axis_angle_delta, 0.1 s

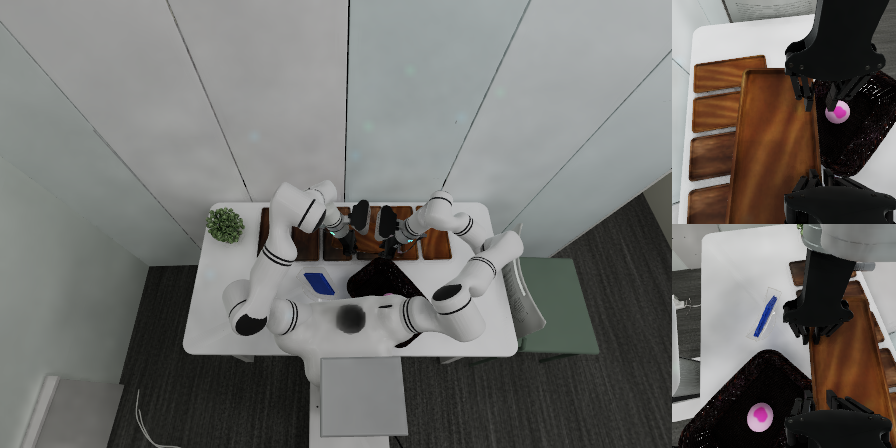R 262 -118 255, 6 33 -94, 99 -17 0, 17. L 278 -27 228, -6 -33 -94, -98 17 0, 6. Camera -186 23 1305, 46 1 -89, -1 -100 -2

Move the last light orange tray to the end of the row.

right position: 0.1 0.3 -0.9; rotation: 0.56 0.13 -0.82 0.2; gripper: 1.8
left position: 0.0 0.0 0.0; rotation: -0.67 -0.71 -0.20 0.1; gripper: 0.0
